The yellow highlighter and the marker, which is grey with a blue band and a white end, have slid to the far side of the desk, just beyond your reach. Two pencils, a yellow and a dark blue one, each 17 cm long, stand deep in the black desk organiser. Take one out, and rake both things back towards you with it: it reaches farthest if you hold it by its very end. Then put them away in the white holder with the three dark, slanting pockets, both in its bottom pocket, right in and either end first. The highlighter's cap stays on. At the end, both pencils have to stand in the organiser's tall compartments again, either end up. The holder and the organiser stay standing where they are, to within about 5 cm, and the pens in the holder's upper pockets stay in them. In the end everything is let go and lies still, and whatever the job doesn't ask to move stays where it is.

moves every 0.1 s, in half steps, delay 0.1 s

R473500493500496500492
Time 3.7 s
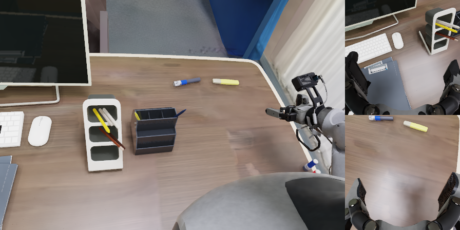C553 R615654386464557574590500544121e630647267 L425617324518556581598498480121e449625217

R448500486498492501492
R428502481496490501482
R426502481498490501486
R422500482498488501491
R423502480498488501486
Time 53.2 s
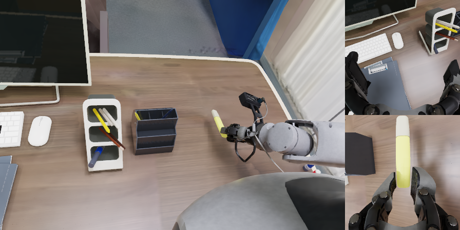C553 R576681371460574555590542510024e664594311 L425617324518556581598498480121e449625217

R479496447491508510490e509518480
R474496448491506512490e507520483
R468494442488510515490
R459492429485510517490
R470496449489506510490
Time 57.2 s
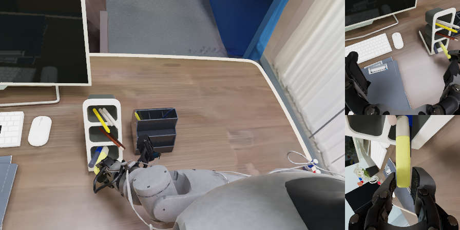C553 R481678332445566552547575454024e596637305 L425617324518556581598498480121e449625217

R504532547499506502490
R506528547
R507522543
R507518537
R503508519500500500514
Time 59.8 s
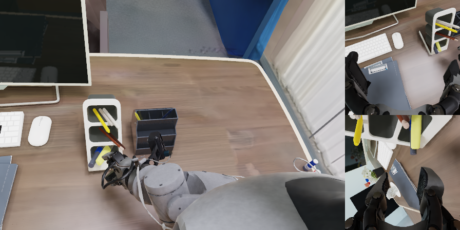C553 R487668330447565554544576452047e599640300 L425617324518556581598498480121e449625217

hold
hold
hold
hold
hold
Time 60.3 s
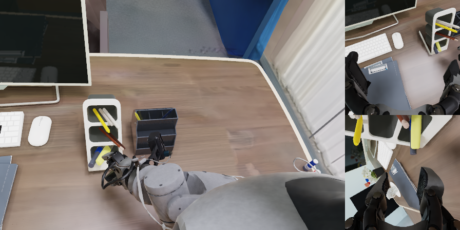C553 R487668330447565554544576452047e599640300 L425617324518556581598498480121e449625217

hold
hold
hold
hold
hold
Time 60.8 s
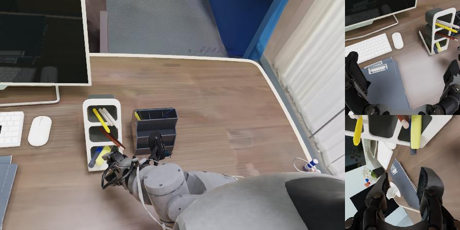C553 R487669330447565554544576452047e599640300 L425617324518556581598498480121e449625217

done
